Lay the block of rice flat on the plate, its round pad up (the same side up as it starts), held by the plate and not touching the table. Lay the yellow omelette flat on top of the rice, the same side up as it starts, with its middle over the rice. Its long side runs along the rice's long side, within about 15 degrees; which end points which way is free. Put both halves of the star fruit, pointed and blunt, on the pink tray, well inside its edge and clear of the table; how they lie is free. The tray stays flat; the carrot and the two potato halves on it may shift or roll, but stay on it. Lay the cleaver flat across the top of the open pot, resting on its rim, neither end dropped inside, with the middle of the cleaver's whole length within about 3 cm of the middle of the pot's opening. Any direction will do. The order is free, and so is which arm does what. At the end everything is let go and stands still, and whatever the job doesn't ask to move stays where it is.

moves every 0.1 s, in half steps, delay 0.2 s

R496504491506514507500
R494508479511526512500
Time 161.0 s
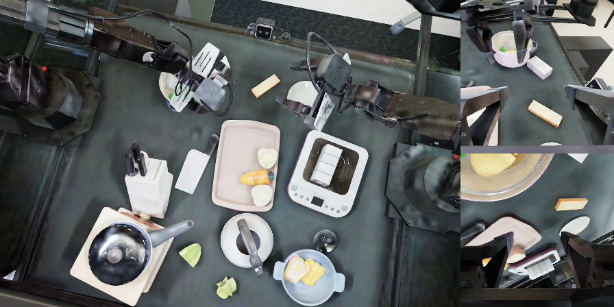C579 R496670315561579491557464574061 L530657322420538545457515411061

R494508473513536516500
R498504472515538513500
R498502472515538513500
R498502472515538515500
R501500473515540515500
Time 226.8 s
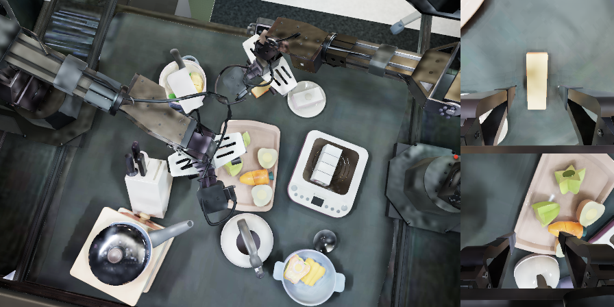C579 R493670273525596488594479528055 L521687336493600497558502419047

L504526499497502496500
L504520499
L504518499
L504516499
L504516499
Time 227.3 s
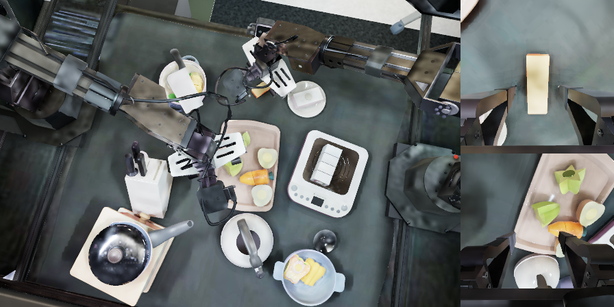C579 R493670273525596488594479528055 L521690336493600497558501419047

L504514499
L504514499
L504512499
L502508500
L502504500
hold
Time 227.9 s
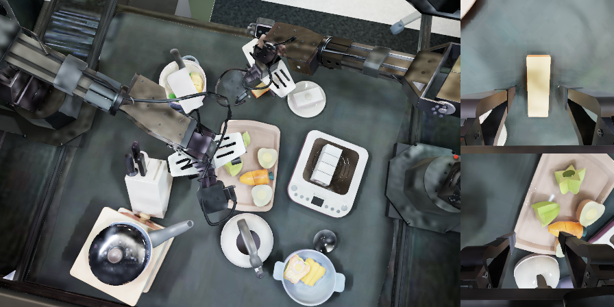C579 R493670273525596488594479528055 L521691336494600496558500419047

hold
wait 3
L502500500500500500462
L502500500500500500462
L502500500500500500475
L500498500500500500486
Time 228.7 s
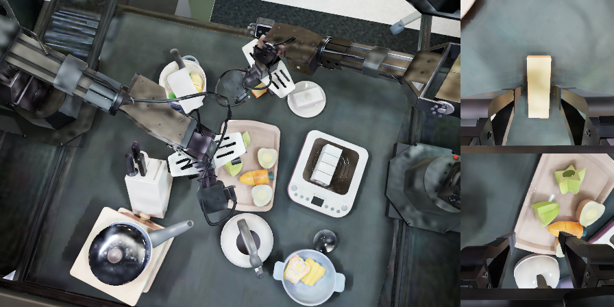C579 R493670273525596488594479528055 L521691336494600496558500418028

L500498500500500500486
L502502500500500500486
L508478498
L512456498
L516434497
L518424496
L514446499
L508470500
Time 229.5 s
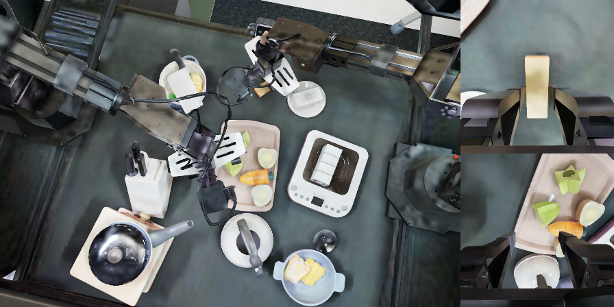C579 R493670273525596488594479528055 L523686335495600496558499418023

L504486501
L502490502
L503490504
L500490502
L500494502
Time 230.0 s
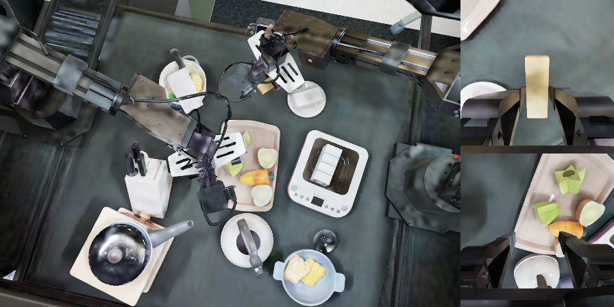C579 R493670273525596488594479528055 L524681335495600496557500418023

hold
hold
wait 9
L529494490500510500490
L555488478500520500490
L562486475500524500490
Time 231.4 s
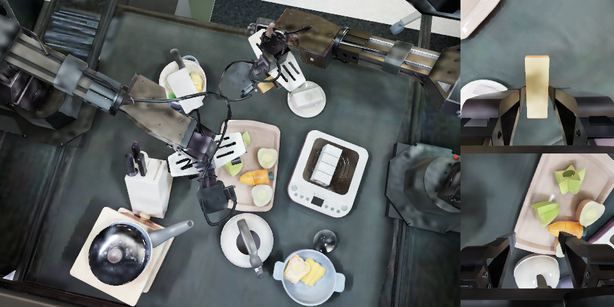C579 R493670273525596488594479528055 L525680335494600496557500418023

L566490472500526500490
L566496472500524500490
L560498473500522498490
L545502480500518498490
L532514485500512498490
